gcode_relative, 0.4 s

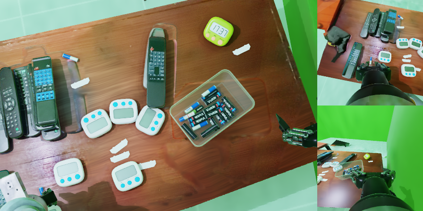R 423 -325 168, 79 23 -56, 28 -96 -1, 103. L 286 298 49, 24 9 -97, 34 -94 0, 29. Camera 175 22 1219, 26 -3 -97, -10 -99 0

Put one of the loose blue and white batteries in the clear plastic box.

T2 G91 G1 X4.8 Y5.7 Z-26.7 A-0.2 B0.1 C0.2 S27.9
